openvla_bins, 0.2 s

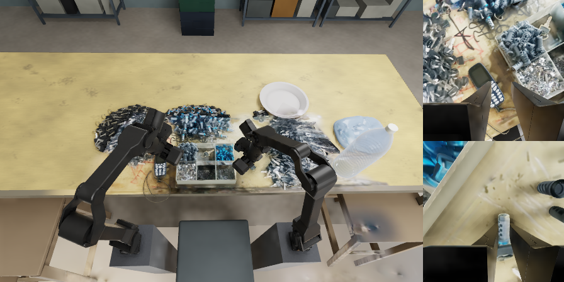R 166 100 996, -8 50 87, 74 -56 38, 10. L -183 33 853, 10 17 98, 88 44 -17, 22. Camera 908, 2 -53 -85

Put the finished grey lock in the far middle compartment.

128 122 120 128 128 128 15 128 128 128 128 128 128 67
